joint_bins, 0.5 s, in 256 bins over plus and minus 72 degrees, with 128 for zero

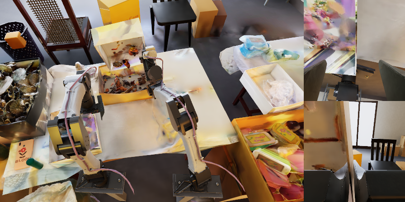R joints 27 134 100 66 10 -9, 604 45 314, 82 23 52, 24 -97 5, 4. L joints 12 96 84 -79 -5 -9, 256 293 141, -2 9 -100, 35 -93 -9, 87. Camera -152 -32 934, 55 3 -83, 4 -100 -1

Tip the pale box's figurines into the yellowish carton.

127 147 138 156 119 123 0 128 128 128 128 128 128 254
